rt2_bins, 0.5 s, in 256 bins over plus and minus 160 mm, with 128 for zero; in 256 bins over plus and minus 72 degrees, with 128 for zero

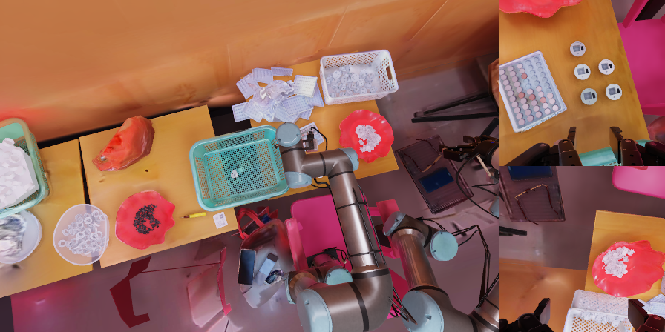R 369 -267 311, 47 1 -88, -3 100 0, 87. L 508 222 138, -13 -18 -97, -96 27 8, 42. Camera 369 457 1249, 15 -5 -99, -31 -95 0

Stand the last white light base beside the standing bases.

0 128 128 128 128 128 128 0 149 233 102 111 131 114 133
